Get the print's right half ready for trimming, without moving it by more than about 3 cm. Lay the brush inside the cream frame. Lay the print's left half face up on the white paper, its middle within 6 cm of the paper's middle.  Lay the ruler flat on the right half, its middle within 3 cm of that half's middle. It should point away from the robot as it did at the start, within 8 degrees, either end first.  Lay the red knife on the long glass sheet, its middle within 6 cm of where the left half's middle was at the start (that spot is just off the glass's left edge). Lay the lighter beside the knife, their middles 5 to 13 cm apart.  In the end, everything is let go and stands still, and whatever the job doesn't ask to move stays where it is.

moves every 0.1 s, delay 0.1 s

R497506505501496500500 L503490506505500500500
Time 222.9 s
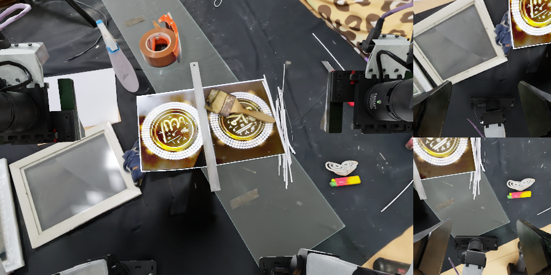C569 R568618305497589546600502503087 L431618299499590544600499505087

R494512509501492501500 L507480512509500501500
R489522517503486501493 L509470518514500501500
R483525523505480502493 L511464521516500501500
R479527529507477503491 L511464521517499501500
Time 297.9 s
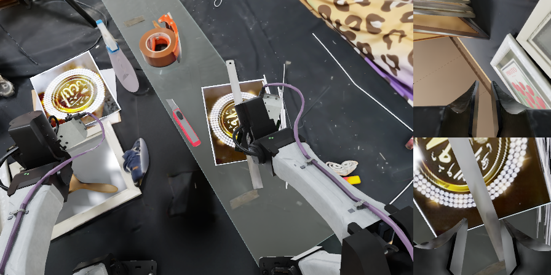C569 R534677315510585552597502477044 L387653302430555546533581452016

R545480485504523502500
R545480485504522501500
R544480484503522501500
R544480484503522501500
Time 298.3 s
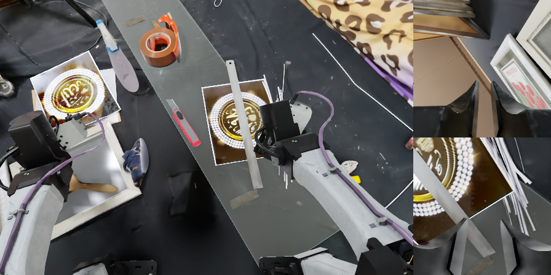C569 R548677311521586546589503455044 L387653302430555546533581452016

R544481484503522500500
R544482483503521500500
R544483482503521500500
R544483482503521500496
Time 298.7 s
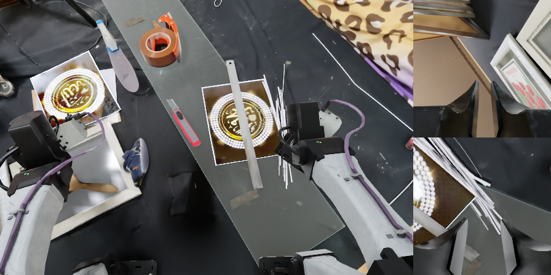C569 R562677307530587539577502436044 L387653302430555546533581452016

R543483482503521499500
R542483482503520499500
R542483481502520499500
R543483481502520499500
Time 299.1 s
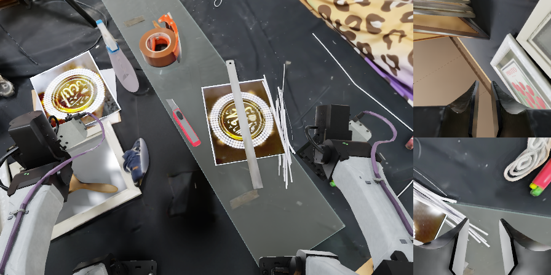C569 R575677302537588530561501421041 L387653302430555546533581452016

R543483482502520499500
R542483483502520498500
R542483485502520498500
R543485487502519498500
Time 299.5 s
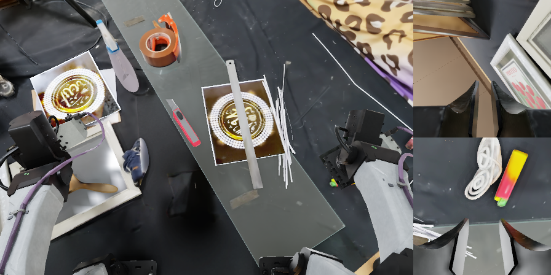C569 R589677295541589519542500409041 L387653302430555546533581452016

R542486490502519498500
R532486495503513497500
R526488498503511497500
R523490499503509496500
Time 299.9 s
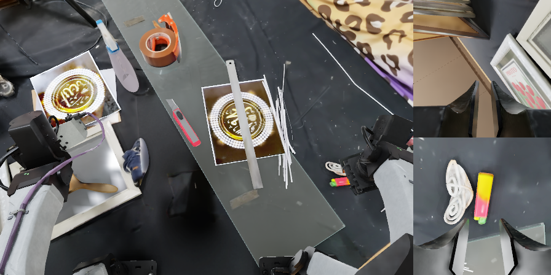C569 R599679291542590509525497403041 L387653302430555546533581452016

R525491499503509496500
R524490501504508495500
R521487505505506494500
R518487509506504494500
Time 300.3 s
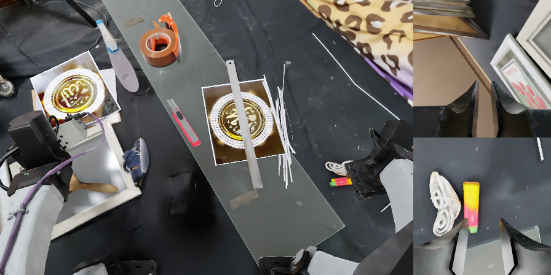C569 R603682287541591502518494402041 L387653302430555546533581452016

R516489510506503494500
R515491509506503494500
R514492508506502494500
R512494507505502494500
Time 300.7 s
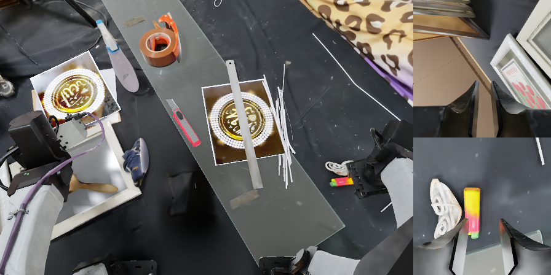C569 R604683288541591503516495401041 L387653302430555546533581452016

R511495505505502495500
R510493504504502495500
R510490505504502495500
R510489505504502495500
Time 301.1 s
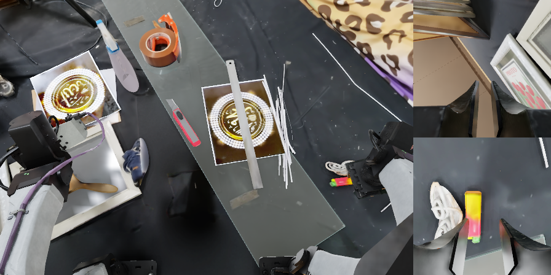C569 R605685289542591503516496401041 L387653302430555546533581452016

R510489504504502495500
R510488504504502495500
R509488504504502496500
R507489503503501496500
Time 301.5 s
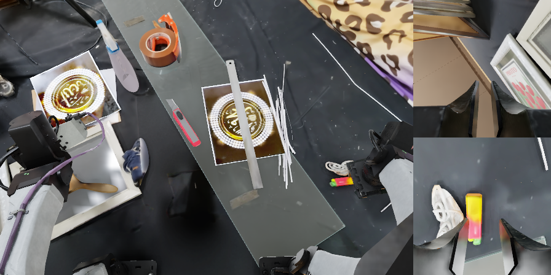C569 R606685289543590503515496401041 L387653302430555546533581452016

R505489504503501497500
R504491504503500498500
R503493504
R502496504
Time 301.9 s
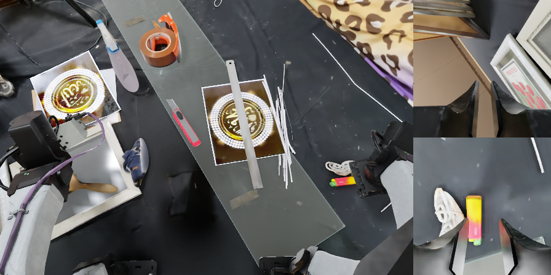C569 R607683289545589504514498401041 L387653302430555546533581452016

R501497504
R501498503
hold
hold
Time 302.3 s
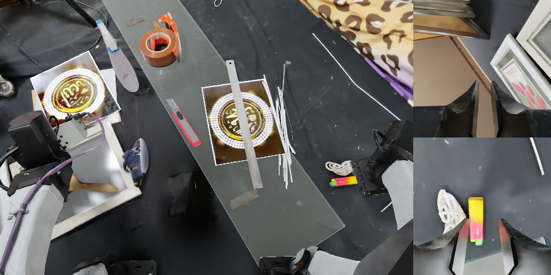C569 R607682290546589505514499401041 L387653302430555546533581452016

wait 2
R500504502
R502507503
R505512505
R506517505
R505518504
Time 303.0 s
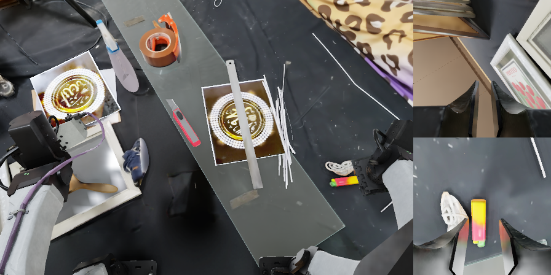C569 R608682291547588506513500401041 L387653302430555546533581452016

R504518503
R503517501
R503518500
R500517499498498502500
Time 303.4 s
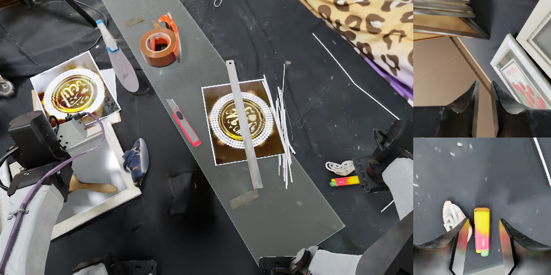C569 R611685292547588507512501401041 L387653302430555546533581452016

R499518498497498502500
R498518497497498503500
R498520495496498503500
R497520494496498503500
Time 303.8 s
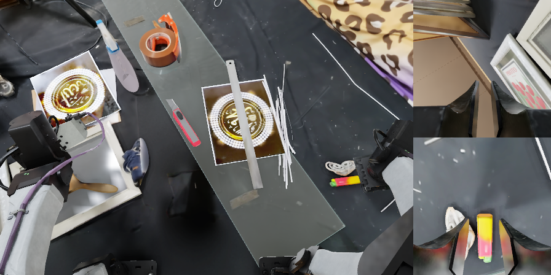C569 R612686293548587507512502401041 L387653302430555546533581452016

R496517494497498503500
R494516494497498503500
R493516493496498504500
R492517492496498504500
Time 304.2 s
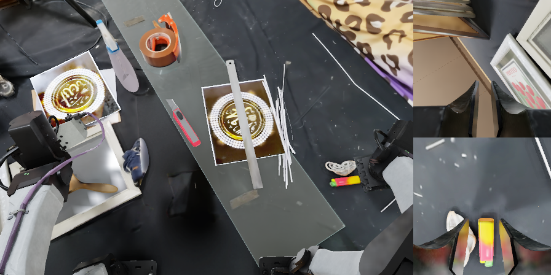C569 R613687294549587508511503401041 L387653302430555546533581452016

R492517492495498504500
R492515492496498504500
R495509496498498503460
R497503499499499501460
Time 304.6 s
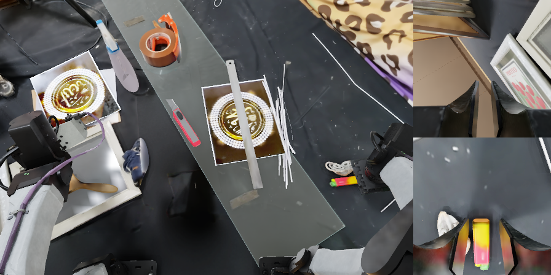C569 R612690292547588505512499401031 L387653302430555546533581452016

R497502499500499501478
R497502500500499501479
R497502500500499501479
R497502500
R497502500
R497502499
R497502499
R497502499
R497502499
R497502499
R497502499
R497502499
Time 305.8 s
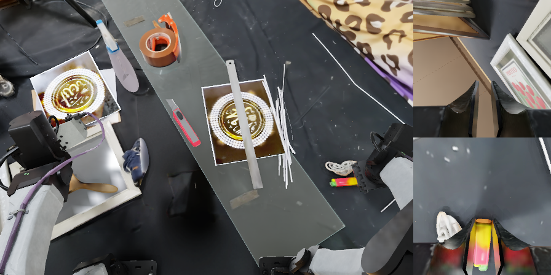C569 R612690292547588505513499401021 L387653302430555546533581452016

R497494499
R497486499
R497478499
R498470500
R499471501
R502474503
R502480502
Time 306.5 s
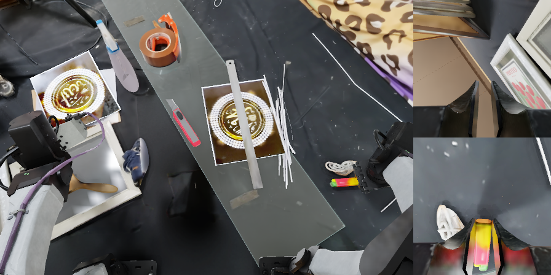C569 R611687291545589505514499401021 L387653302430555546533581452016

R502483502
R503483504
R504485504
R503490502
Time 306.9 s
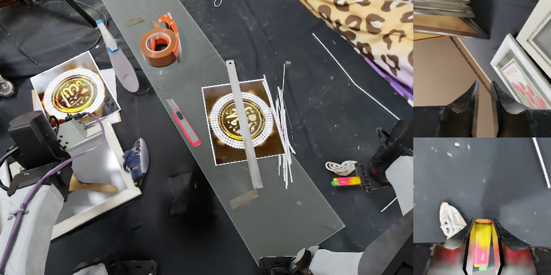C569 R611685292545589506514499401021 L387653302430555546533581452016

R501496500
hold
hold
hold
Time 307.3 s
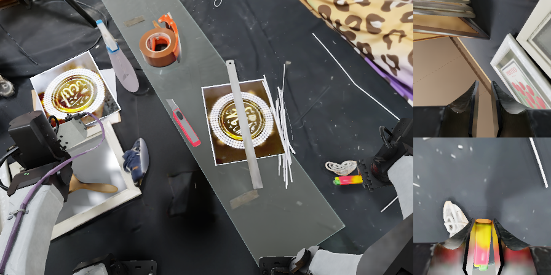C569 R611683292545589506514500401021 L387653302430555546533581452016

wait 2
R501491500
R501483500
R491474503500497499490
R481470504500493500490
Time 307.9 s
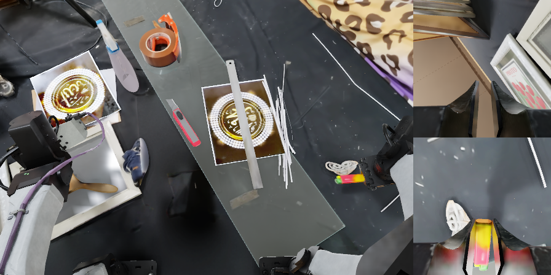C569 R612680293546589507514500401021 L387653302430555546533581452016

R468477506499489500490
R460486507498486501490
R456495507497484501490
R456501506496484501490
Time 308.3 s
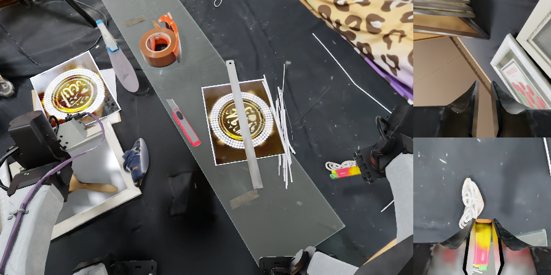C569 R603671297546588514526502404021 L387653302430555546533581452016

R456504505497484501490
R456508503496485501490
R456510501496485501490
R457510502496485501490
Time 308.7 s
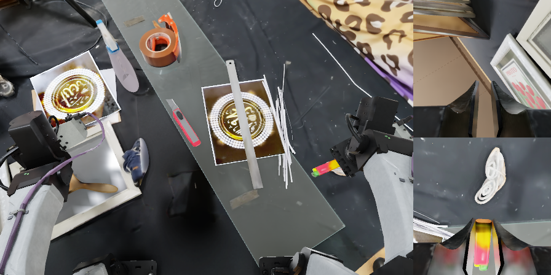C569 R588669301542588523545502411021 L387653302430555546533581452016

R458510502497486500490
R459510503497486500490
R459510503497486500490
R460509504498487500490
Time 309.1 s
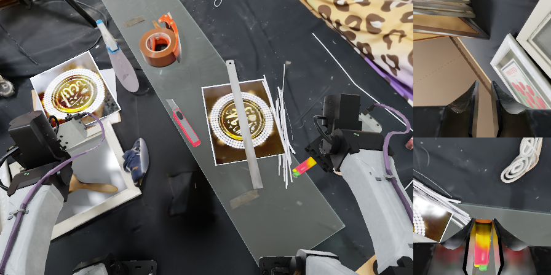C569 R574670304536588530562501422021 L387653302430555546533581452016

R460509505498487499490
R461509506498487499490
R461509509498487499490
R462509512498487499490
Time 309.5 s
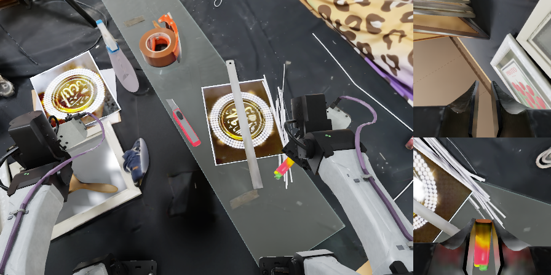C569 R559670306529588536576501435021 L387653302430555546533581452016

R461508515499487499490
R461507516500487499490
R460506516500486499490
R459506518501485499490
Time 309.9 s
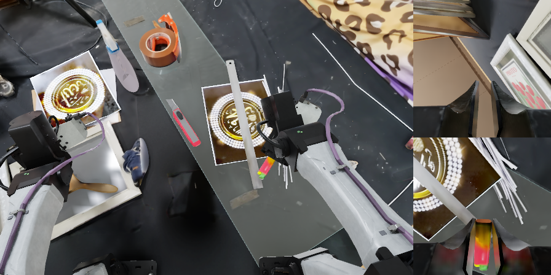C569 R546671308523589539586500449021 L387653302430555546533581452016

R458506519501485499490
R458507519501484499490
R457507520501483500490
R456507520501482500490
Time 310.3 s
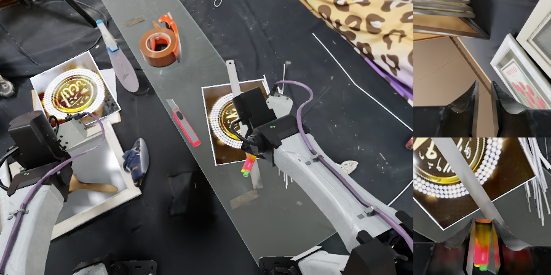C569 R533671312517589543593499464021 L387653302430555546533581452016

R455507520501482501490
R452508519500481501490
R452509518500481501490
R451510517500481501490
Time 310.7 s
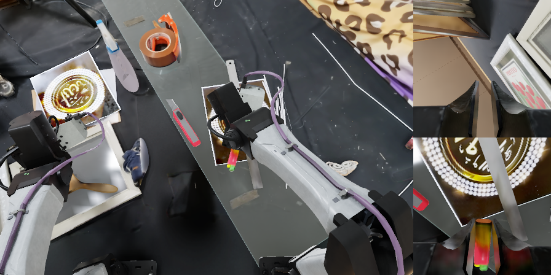C569 R520670316510588546598499481021 L387653302430555546533581452016

R451510516500481501490
R451510516499480502490
R450510516499480502490
R450511516499480502490
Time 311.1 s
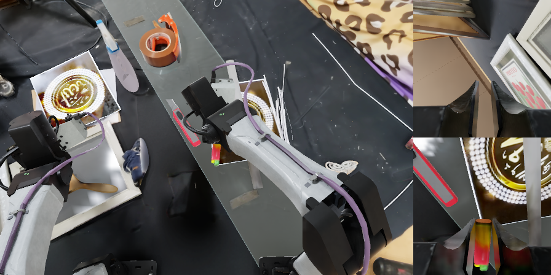C569 R506670321502588547600499499021 L387653302430555546533581452016

R450512515499480501490
R450513513499480501490
R451514512498479500490
R452515510498479500490
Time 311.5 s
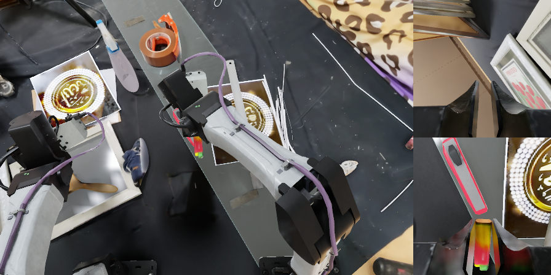C569 R492670326492587548599500517021 L387653302430555546533581452016

R453517509497479499490
R454520507496479498490
R455524506495479498490
R457527504495479497490
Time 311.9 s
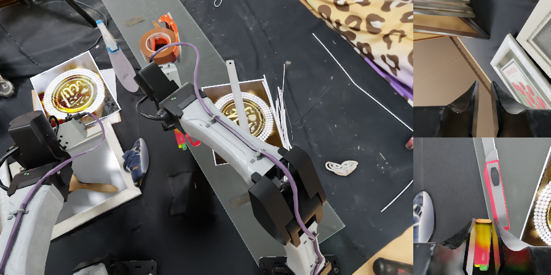C569 R477669331482586548594500535021 L387653302430555546533581452016

R471526499494485497490
R480534496494488497490
R487539494494491497490
R488541496495493498490
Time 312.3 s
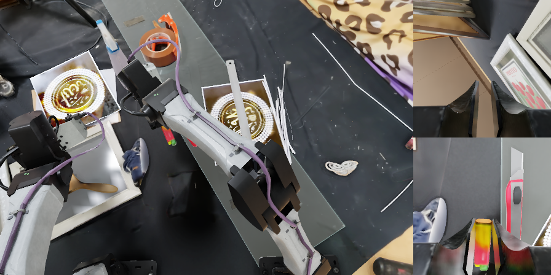C569 R468673332478587544588499547021 L387653302430555546533581452016

R489541496495494499490
R488536497497495500490
R489532499498496501490
R489530499498497501490
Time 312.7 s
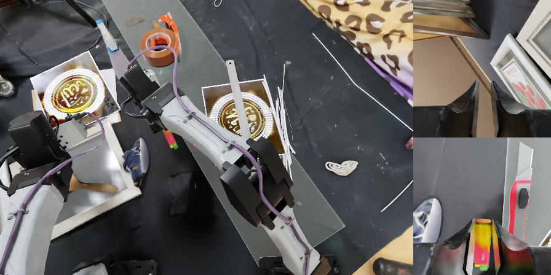C569 R468678332479589541587498550021 L387653302430555546533581452016

R491533497498497501490
R492535496497497500490
R493536495497497500490
R493534496497497500490
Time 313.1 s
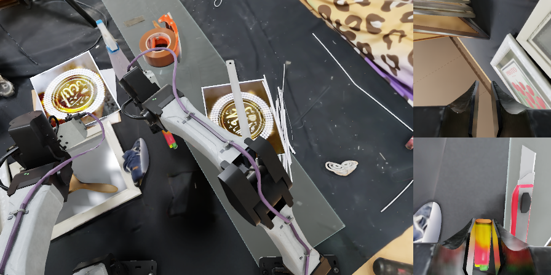C569 R467680333478588542586498550021 L387653302430555546533581452016

R493534495497498500490
R493534495497498500490
R494533495497498500490
R494531494497498500490
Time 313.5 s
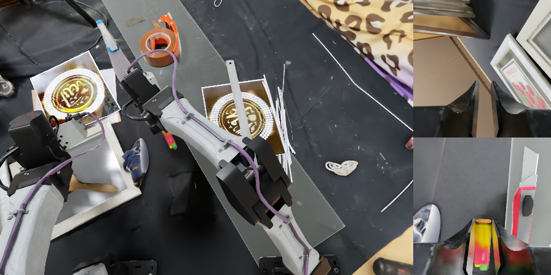C569 R467682333478588542586498550021 L387653302430555546533581452016

R494529495497498500490
R494528495497498500490
R494527494497498500490
R494527494497498500490
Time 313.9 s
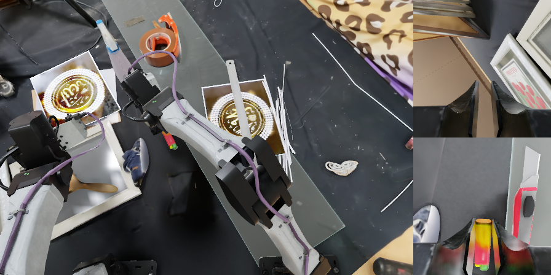C569 R467683333478588542586498550021 L387653302430555546533581452016

R495525494497498500490
R496515496
R497504500499499501514
R498499502500500502514
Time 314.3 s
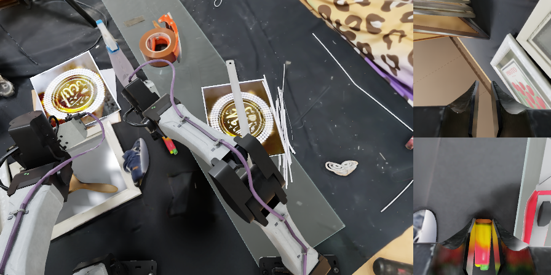C569 R466690331478589539586498552021 L387653302430555546533581452016

R500499501500500501512
hold
R502499500
R502500500
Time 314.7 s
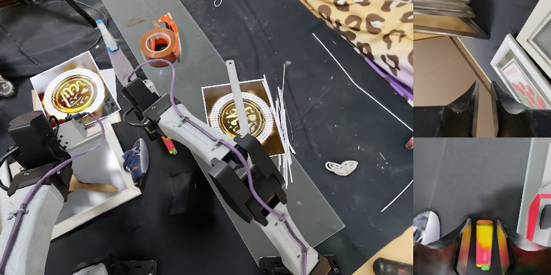C569 R465690331476589539585500552034 L387653302430555546533581452016

R502499500
R503500500
R502500500
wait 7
R501494500
R501490499
R501479500
R500468500
R503455498
R506446497502501501500
R519448489502503501500
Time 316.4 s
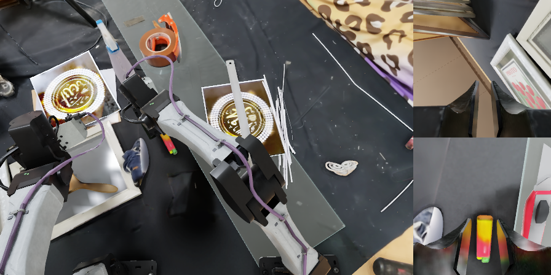C569 R465686331477590538585499552034 L387653302430555546533581452016

R527446484502505502500
R535449481503506503500
R539456482503508502500
R542467483502510502500
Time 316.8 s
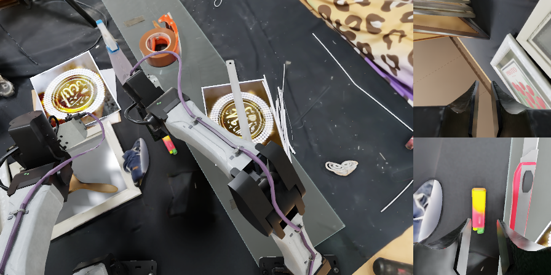C569 R472676325478590538586499551034 L387653302430555546533581452016

R540471486503511502500
R540473486504511502500
R538471488506512503500
R538469490507512503500
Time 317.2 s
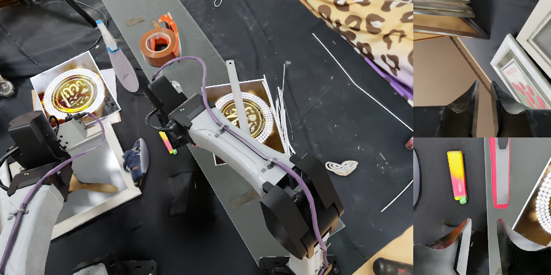C569 R486673317482592536589499546034 L387653302430555546533581452016

R538469491507512503500
R539471491507512503500
R541473489506512502500
R541474488506512502500
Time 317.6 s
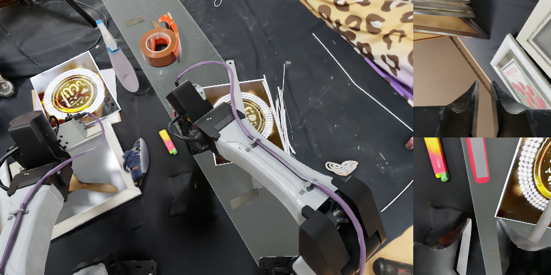C569 R498668312484591538592500538034 L387653302430555546533581452016

R541475488506512501500
R543477485505512501500
R544478483504511500500
R546480481503511499500
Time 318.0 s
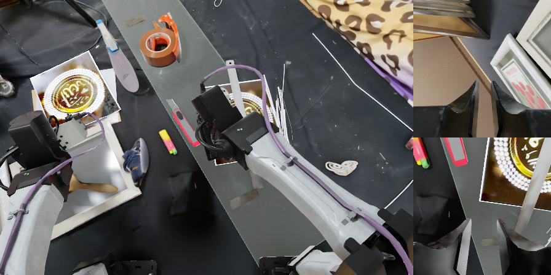C569 R510663308486590542595501530034 L387653302430555546533581452016

R545481479502511499500
R546482477501511498500
R544484476500510498500
R534487481500507498500
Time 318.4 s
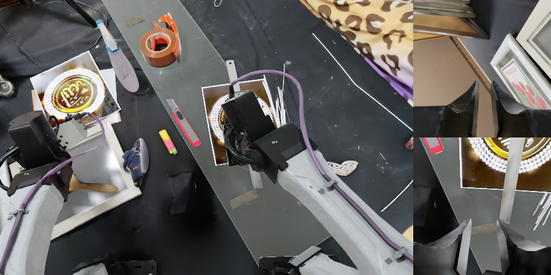C569 R522659303489589544598502521034 L387653302430555546533581452016

R530489482500506498500
R526491483500505498500
R526491483500504498500
R523491484500503498500
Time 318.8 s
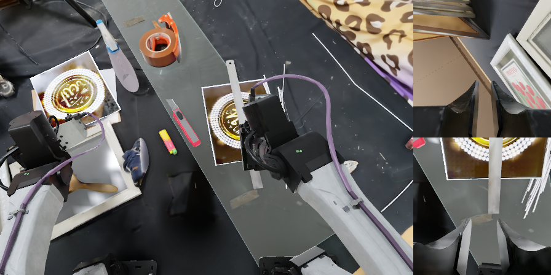C569 R530657300492589545599502515034 L387653302430555546533581452016

R518492487
R515493488500502498500
R514494488
R514493488
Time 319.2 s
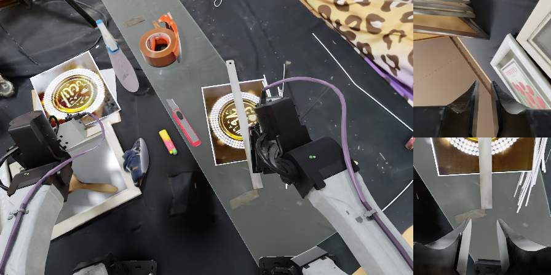C569 R535656298494589545599501512034 L387653302430555546533581452016

R514493489500502499500
R513493489
R512494489
R509494490
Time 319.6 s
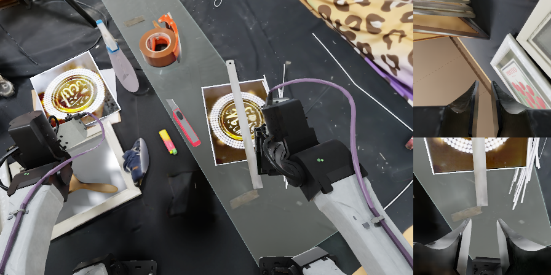C569 R538655297495589545599500510034 L387653302430555546533581452016

R507494491
R505495492
R504495493
R504495493
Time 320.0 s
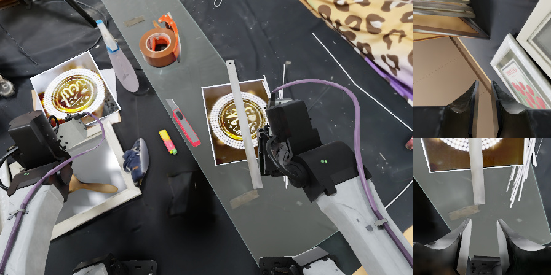C569 R539655296496589545599499510034 L387653302430555546533581452016

R504495493
R504496494
R502498496
R501500497
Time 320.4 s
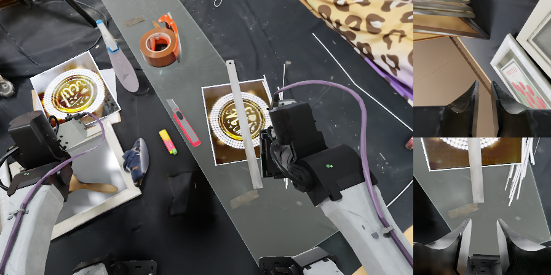C569 R540653295496589546600499510034 L387653302430555546533581452016

hold
hold
hold
hold
